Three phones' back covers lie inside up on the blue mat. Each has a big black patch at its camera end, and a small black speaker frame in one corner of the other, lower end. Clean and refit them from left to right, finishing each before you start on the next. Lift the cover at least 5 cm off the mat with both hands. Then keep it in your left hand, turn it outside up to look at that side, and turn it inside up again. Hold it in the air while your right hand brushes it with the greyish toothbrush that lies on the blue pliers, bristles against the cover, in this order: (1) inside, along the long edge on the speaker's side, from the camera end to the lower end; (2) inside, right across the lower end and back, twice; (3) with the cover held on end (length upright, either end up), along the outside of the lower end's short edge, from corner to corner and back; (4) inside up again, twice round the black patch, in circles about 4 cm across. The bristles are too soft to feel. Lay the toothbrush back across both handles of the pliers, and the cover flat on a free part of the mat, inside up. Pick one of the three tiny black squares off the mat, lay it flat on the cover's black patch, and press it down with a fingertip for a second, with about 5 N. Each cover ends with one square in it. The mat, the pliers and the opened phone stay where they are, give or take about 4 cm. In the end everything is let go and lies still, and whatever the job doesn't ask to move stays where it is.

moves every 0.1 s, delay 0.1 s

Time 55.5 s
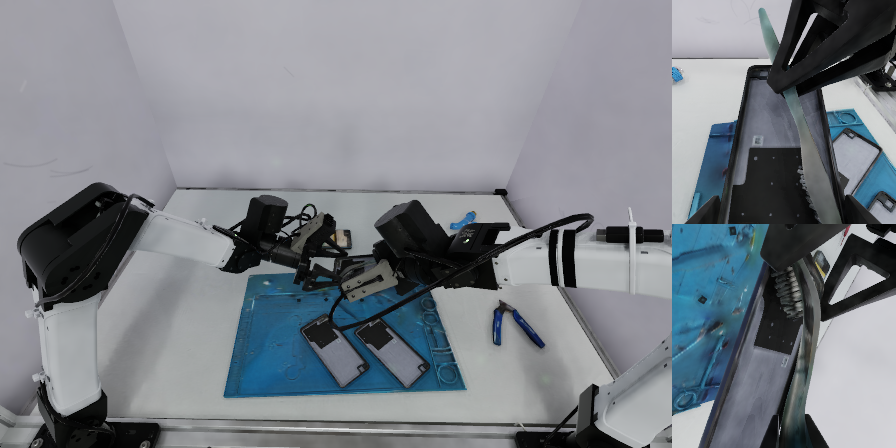C540 R525621365475566571455427551015 L508631366596528493493497400073

R526500510498497499490
R517503519498497498490
R507504523499497498490
R495505522499497499490
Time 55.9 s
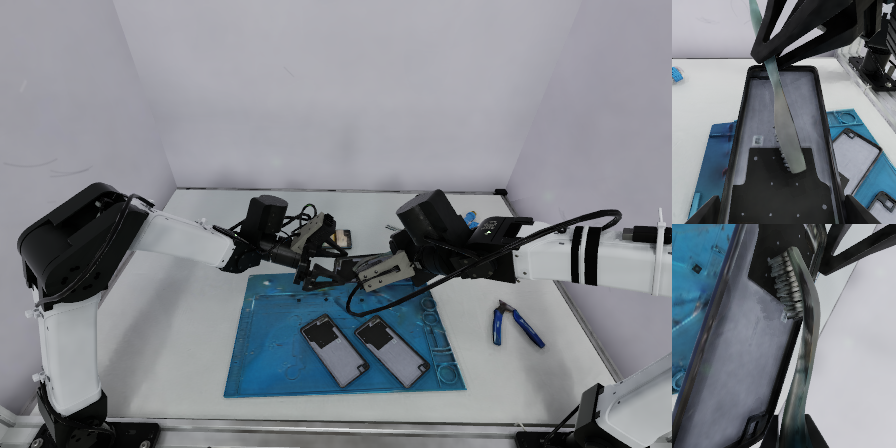C540 R533619370476566572456427553015 L508631366596528493493497400073

R485505522
R477503516500498501490
R474503508
R475503496500499500490
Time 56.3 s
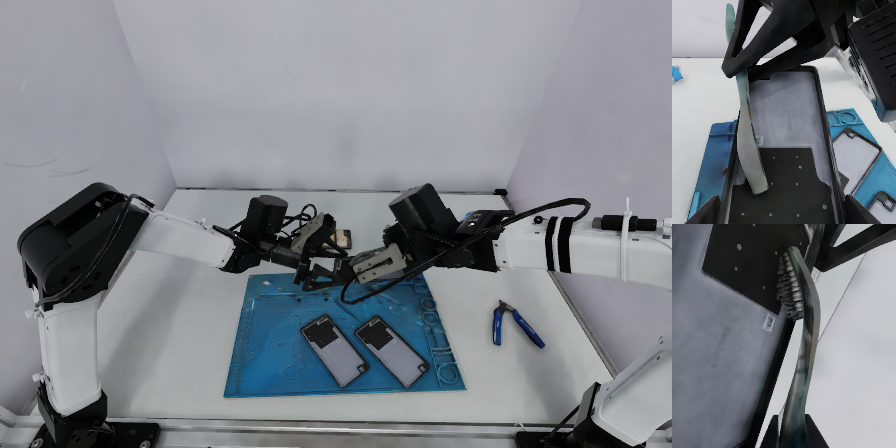C540 R530622376477567571456428553015 L508631366596529493493497400073

R477502488
R486501478
R496500473
R508498474
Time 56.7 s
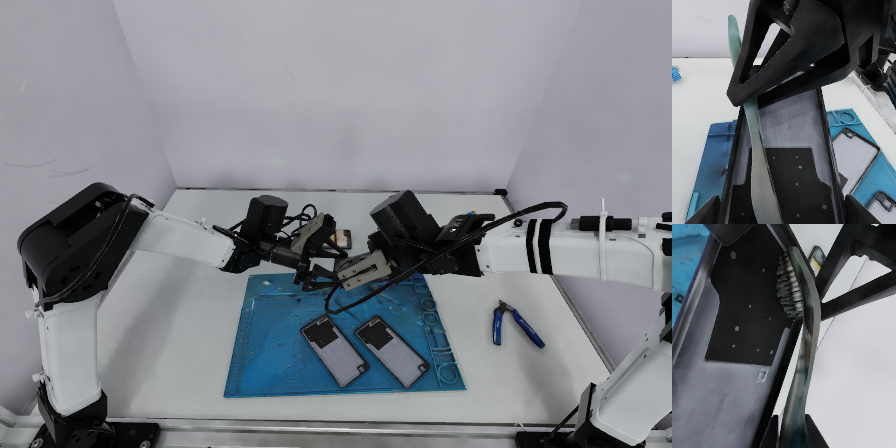C540 R523623372476566571454428552015 L508631366596529492493497400073

R516497472499500500490
R523496478
R531495486499498499490
R530496499
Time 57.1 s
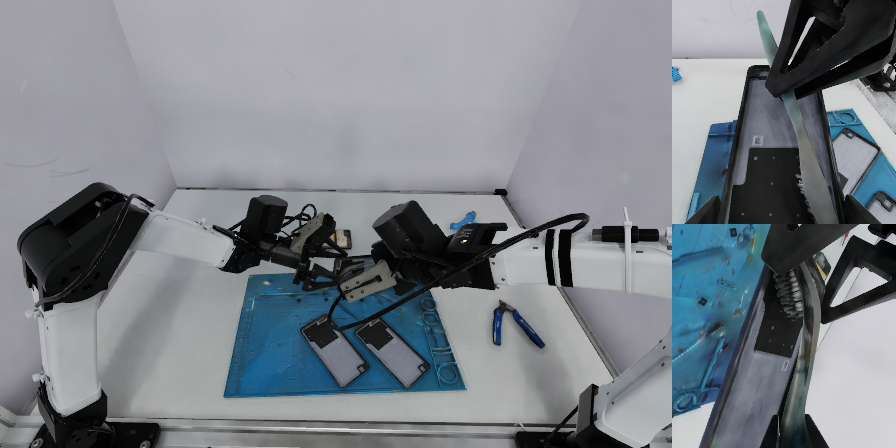C540 R525621366475566571455427551015 L508631366596528492493497400073

R528499506498497498490
R519501517499497499490
R511503522499497499490
R503504515499496499490
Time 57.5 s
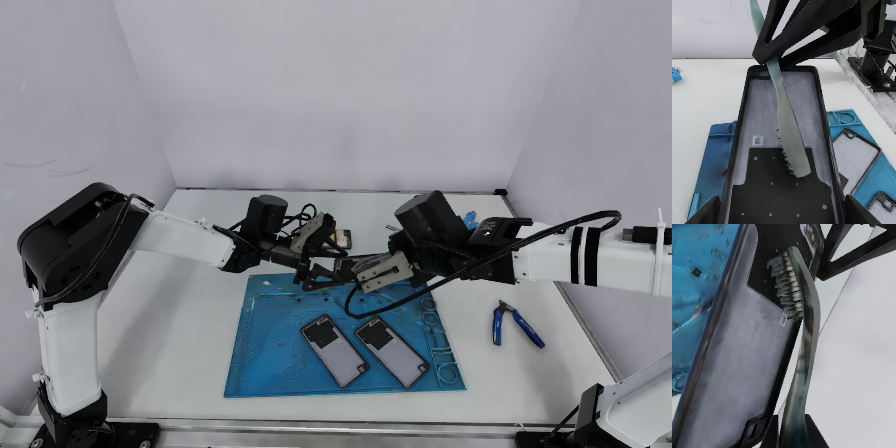C540 R532619369476565572456427552015 L508631366596528492493497400073

R498506511497496497490
R495506508495496495490
R500485505497497498490
R510468501499498500490
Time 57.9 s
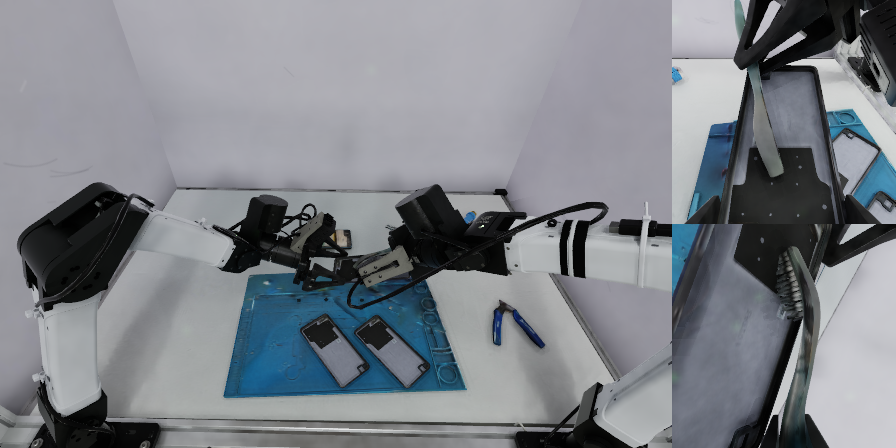C540 R532620373477567570454429553015 L508631366596528492493497400073

R512471497
R510477496
R506485495
R503493496
